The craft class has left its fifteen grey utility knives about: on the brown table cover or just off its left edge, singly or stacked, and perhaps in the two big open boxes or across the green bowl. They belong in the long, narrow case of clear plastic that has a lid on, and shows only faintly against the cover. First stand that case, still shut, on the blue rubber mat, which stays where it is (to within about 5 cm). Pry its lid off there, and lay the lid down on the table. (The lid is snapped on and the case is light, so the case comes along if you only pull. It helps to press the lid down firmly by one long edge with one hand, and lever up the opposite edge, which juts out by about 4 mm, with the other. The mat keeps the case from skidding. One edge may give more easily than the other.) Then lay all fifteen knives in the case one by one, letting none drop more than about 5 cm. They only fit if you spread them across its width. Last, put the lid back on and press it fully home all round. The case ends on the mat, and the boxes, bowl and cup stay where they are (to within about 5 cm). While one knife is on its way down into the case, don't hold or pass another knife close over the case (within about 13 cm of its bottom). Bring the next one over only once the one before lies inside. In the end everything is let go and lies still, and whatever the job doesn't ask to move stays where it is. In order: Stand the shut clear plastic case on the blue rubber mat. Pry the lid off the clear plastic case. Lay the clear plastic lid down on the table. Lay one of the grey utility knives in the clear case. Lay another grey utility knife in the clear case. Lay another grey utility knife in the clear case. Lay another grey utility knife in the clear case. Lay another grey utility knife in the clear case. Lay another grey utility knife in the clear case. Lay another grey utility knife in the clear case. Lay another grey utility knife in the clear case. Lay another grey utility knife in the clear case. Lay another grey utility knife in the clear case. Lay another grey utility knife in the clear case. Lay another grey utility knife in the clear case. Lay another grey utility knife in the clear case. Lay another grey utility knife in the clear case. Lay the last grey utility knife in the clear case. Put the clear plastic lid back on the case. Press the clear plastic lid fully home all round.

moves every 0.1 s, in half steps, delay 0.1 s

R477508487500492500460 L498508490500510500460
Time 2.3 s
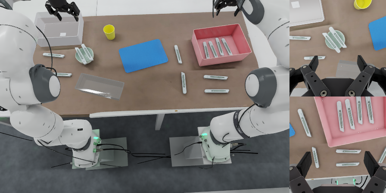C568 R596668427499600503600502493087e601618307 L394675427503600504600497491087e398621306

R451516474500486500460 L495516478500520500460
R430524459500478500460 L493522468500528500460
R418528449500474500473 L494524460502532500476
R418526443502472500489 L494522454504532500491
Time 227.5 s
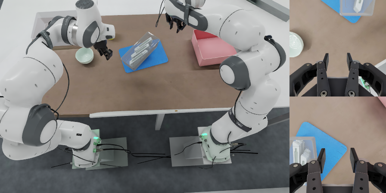C568 R538706439500600500578500437045e587628330 L437706392500600500578500437045e402619279

done
